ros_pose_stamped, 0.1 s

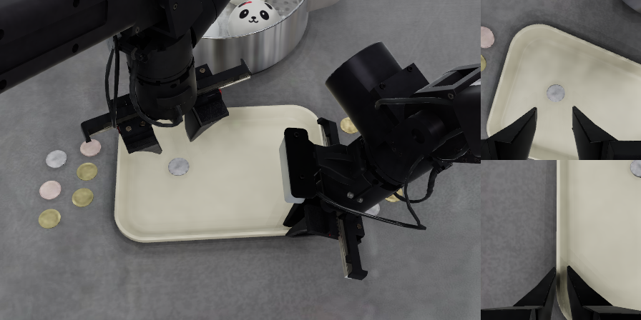R 267 -51 21, 1 52 -85, 100 -3 0, 10. L 359 71 62, 9 0 -100, 34 -94 3, 33. Camera -33 31 620, 54 -4 -84, -8 -100 0
right_pose: {position: {x: 0.2670, y: -0.0508, z: 0.0205}, orientation: {x: -0.690, y: -0.672, z: -0.192, w: 0.190}}
right_gripper: {position: 0.0095}
left_pose: {position: {x: 0.3588, y: 0.0711, z: 0.0624}, orientation: {x: 0.984, y: 0.173, z: 0.045, w: 0.008}}
left_gripper: {position: 0.0328}

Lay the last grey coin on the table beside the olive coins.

right_pose: {position: {x: 0.2669, y: -0.0506, z: 0.0207}, orientation: {x: -0.689, y: -0.672, z: -0.192, w: 0.190}}
right_gripper: {position: 0.0026}
left_pose: {position: {x: 0.3593, y: 0.0712, z: 0.0387}, orientation: {x: 0.984, y: 0.171, z: 0.045, w: 0.009}}
left_gripper: {position: 0.0315}
